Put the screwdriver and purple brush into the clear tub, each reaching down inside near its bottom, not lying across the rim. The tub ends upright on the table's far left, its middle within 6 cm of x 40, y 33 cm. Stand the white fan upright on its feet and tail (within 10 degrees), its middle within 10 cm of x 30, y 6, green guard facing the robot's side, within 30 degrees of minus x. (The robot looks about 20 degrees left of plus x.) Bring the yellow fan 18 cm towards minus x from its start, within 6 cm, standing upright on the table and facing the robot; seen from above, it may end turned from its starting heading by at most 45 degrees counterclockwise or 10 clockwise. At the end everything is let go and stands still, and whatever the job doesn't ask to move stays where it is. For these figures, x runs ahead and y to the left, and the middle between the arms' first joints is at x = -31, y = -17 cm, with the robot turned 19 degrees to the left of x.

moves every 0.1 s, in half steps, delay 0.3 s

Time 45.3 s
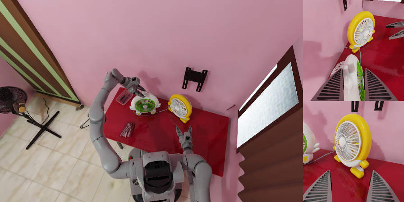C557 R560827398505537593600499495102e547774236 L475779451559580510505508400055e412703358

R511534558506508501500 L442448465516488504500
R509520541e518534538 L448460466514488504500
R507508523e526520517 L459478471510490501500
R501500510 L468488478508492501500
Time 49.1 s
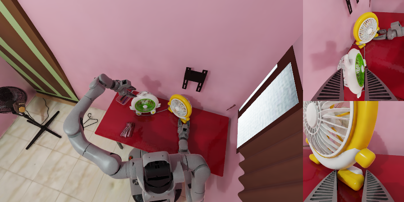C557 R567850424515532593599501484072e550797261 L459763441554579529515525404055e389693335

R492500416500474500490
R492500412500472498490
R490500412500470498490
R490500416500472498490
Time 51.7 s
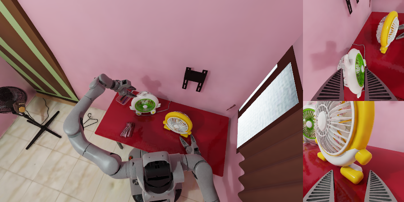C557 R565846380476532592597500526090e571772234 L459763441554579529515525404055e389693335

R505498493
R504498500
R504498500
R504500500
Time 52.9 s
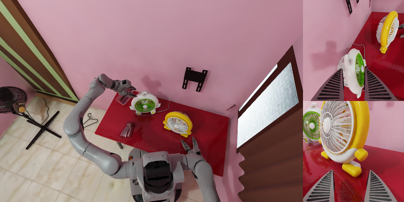C557 R567845375476532592597500525090e570767231 L459763441554579529515525404055e389693335

hold
hold
hold
hold
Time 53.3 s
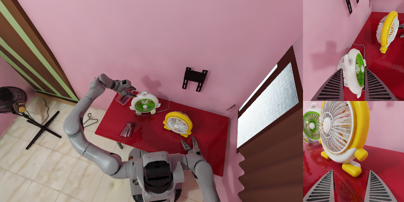C557 R567845375476532592597500525090e570767231 L459763441554579529515525404055e389693335

done
